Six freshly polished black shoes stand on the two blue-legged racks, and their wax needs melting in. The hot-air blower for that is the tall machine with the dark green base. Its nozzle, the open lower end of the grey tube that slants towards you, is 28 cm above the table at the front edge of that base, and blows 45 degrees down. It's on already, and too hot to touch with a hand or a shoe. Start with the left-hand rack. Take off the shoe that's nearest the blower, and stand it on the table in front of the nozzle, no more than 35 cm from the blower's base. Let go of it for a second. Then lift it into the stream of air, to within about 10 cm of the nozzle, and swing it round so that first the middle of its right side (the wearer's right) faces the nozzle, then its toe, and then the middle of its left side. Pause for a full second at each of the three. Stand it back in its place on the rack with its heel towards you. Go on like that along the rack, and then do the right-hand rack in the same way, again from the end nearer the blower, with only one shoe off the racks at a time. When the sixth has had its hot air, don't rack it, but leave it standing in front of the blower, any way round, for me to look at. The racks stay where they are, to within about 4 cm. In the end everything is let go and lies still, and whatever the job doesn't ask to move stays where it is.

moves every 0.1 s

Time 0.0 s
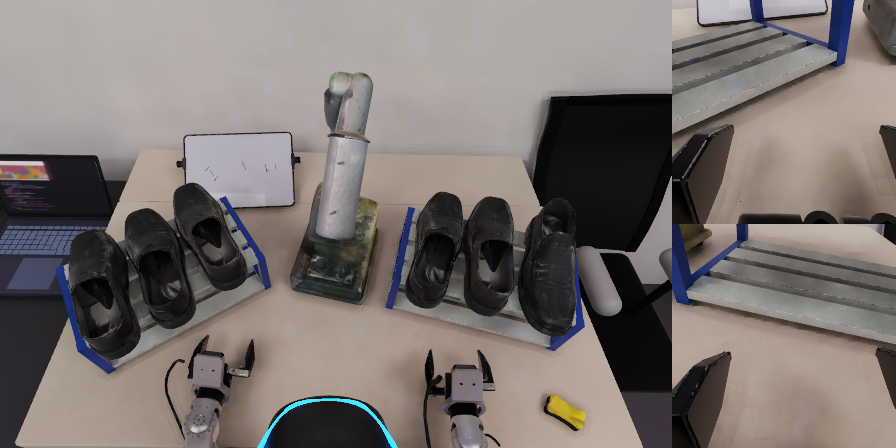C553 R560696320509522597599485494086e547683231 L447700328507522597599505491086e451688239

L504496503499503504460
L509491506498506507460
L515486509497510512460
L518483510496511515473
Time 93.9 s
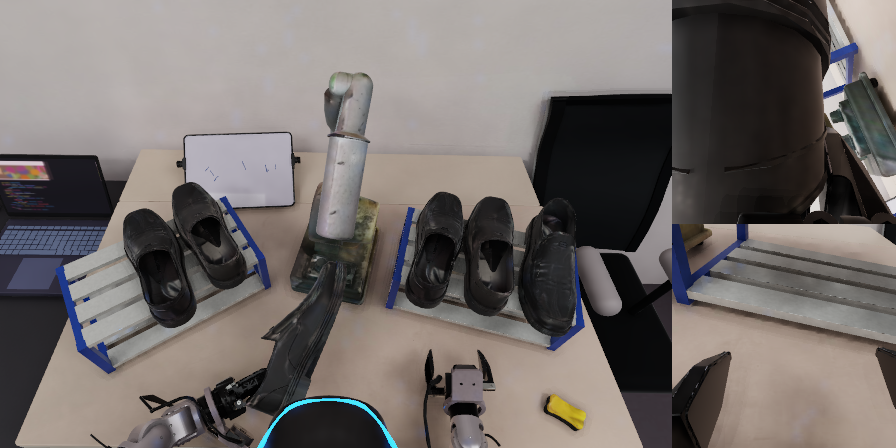C553 R560696320509522597599485494086e547683231 L476681304586501551478591535006e420657247

L496499492509498502494
L497498493509499501494
L497499492508499502494
L496499491508499501494
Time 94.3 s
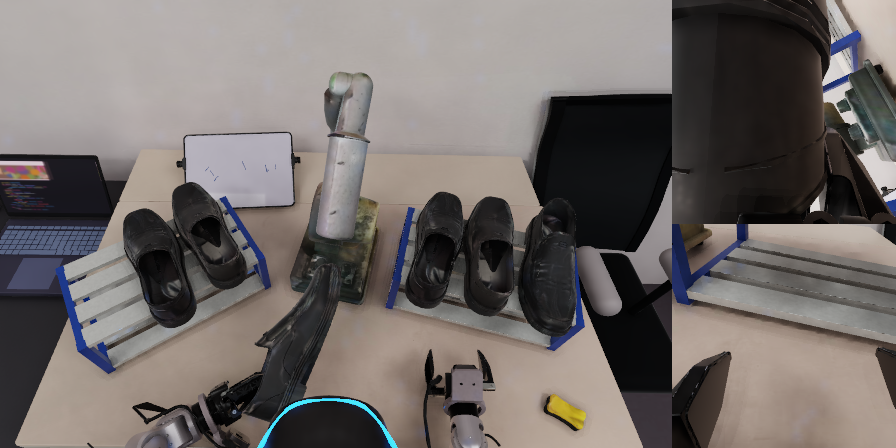C553 R560696320509522597599485494086e547683231 L474681303585499553475588541006e420656244

L496499491508499501494
L498499493506499501494
L500500495503500501494
L502500496
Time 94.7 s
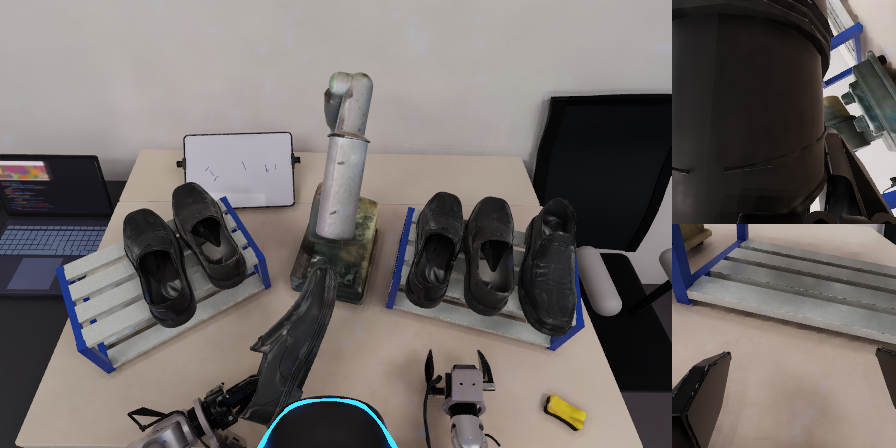C553 R560696320509522597599485494086e547683231 L472681302584497554474585546006e419656243

L503500495
L503500495
L503500496
L502501497
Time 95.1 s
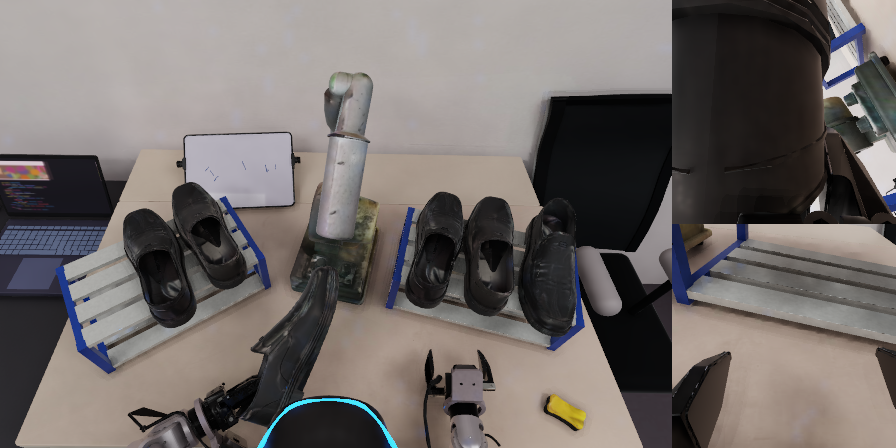C553 R560696320509522597599485494086e547683231 L473680301584497553474584547006e419655242

L501502497
L501502498
hold
hold
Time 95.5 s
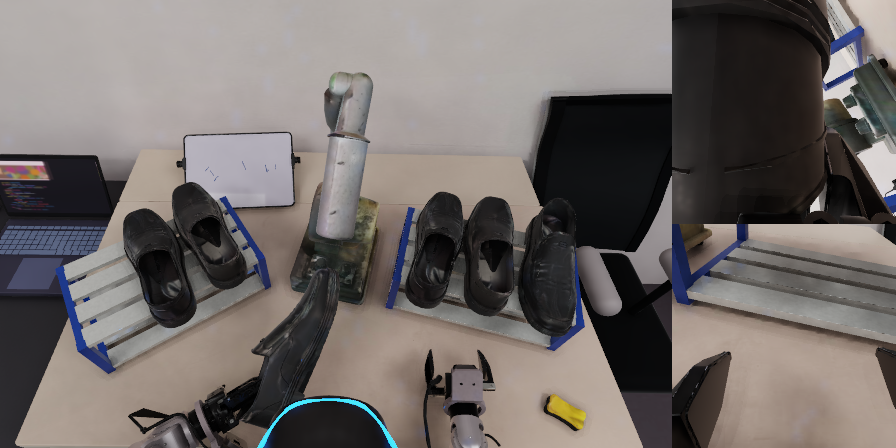C553 R560696320509522597599485494086e547683231 L473681301585497553474584547006e419655242

hold
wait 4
L503495506503502504494
L506490512506504508494
L509486517508507513494
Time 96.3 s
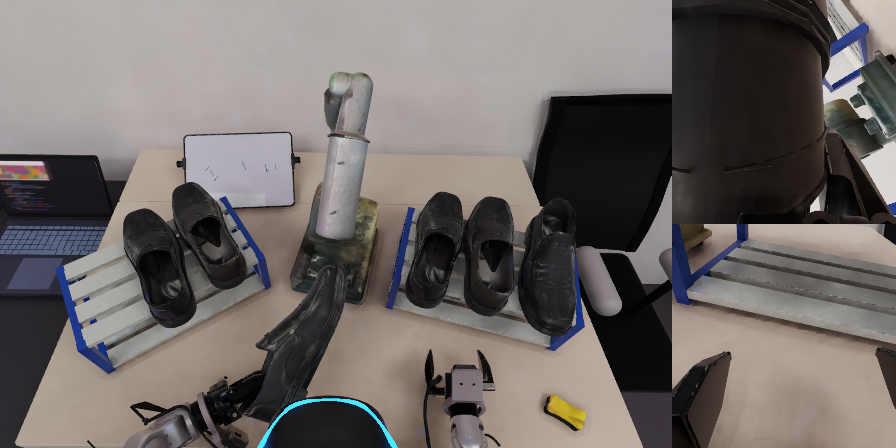C553 R560696320509522597599485494086e547683231 L475678303587499550471580552006e419654245

L510484518509507516494
L511481518510507518494
L510480517510506518494
L509478515511506518494
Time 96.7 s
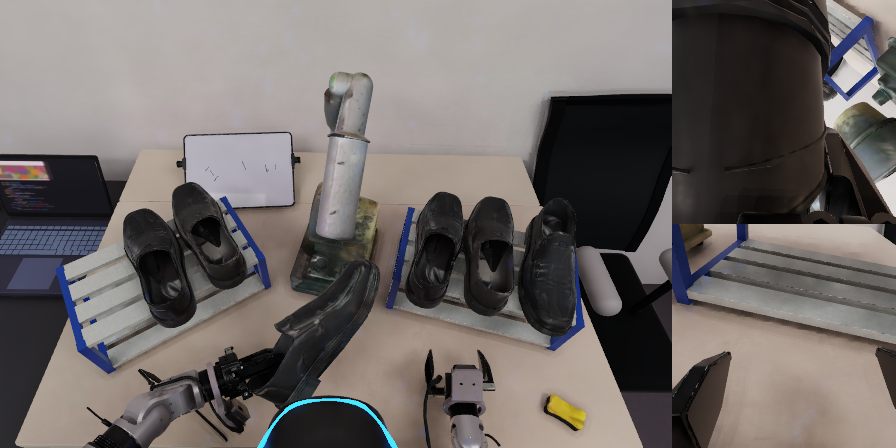C553 R560696320509522597599485494086e547683231 L479671309590511541462566565006e419651252

L508478514511505518494
L507477512511504518494
L506477511511503518494
L504477509511502518494
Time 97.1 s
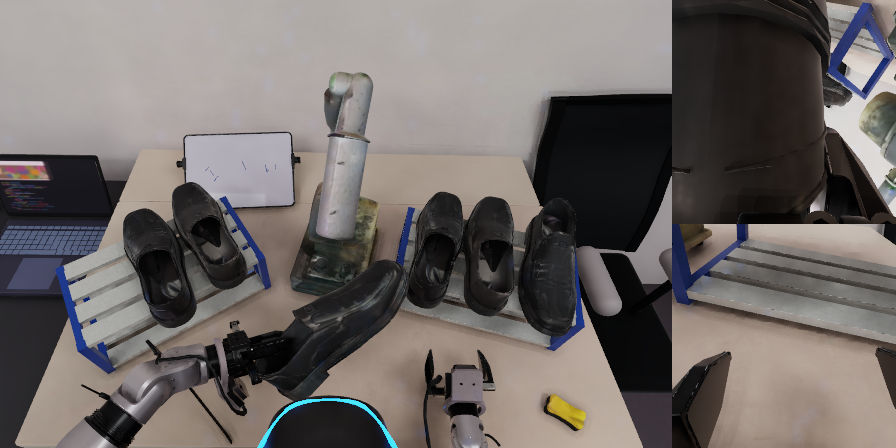C553 R560696320509522597599485494086e547683231 L483664312590523536457549576006e419647257

L503476507512501518494
L501478504512500518494
L500478503512500518494
L499479501512499518494
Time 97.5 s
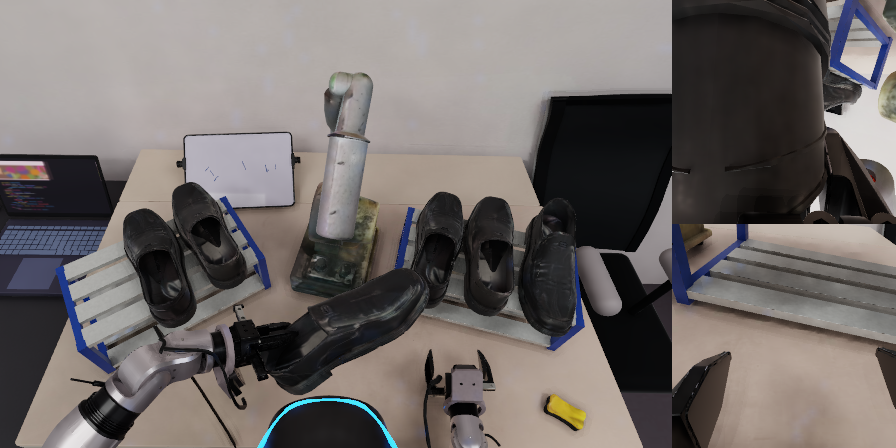C553 R560696320509522597599485494086e547683231 L485654312584539536453523585006e420641262

L497480501512499517494
L495484499512498517494
L494485499512497517494
L493486498512496518494
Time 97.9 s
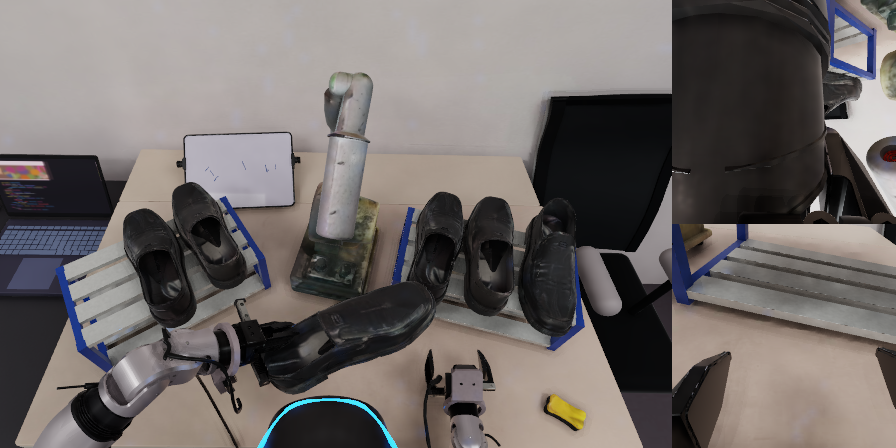C553 R560696320509522597599485494086e547683231 L486649310577550540453502588006e421636264

L492487498512496518494
L490492499512495517494
L488494500512494517494
L488497502512493517494
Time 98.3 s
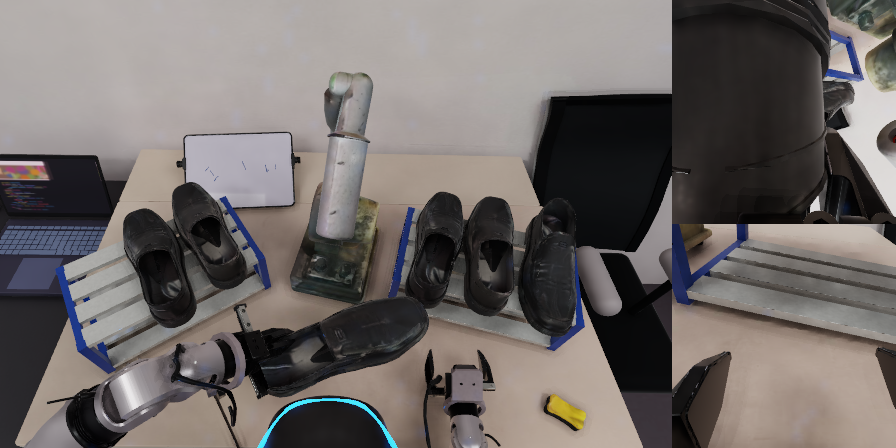C553 R560696320509522597599485494086e547683231 L484646306562561549456475586006e423631266

L489499503513493517494
L491506506512493516494
L492509510513492516494
L495509516513492516494
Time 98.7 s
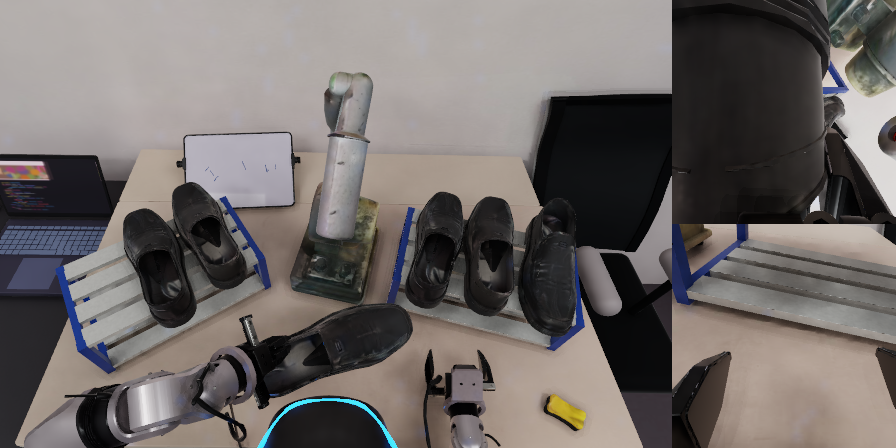C553 R560696320509522597599485494086e547683231 L482649305548565558461456581006e425627268

L495509520513492517494
L496506526513492516494
L495504530513491516494
L499496531512492513494
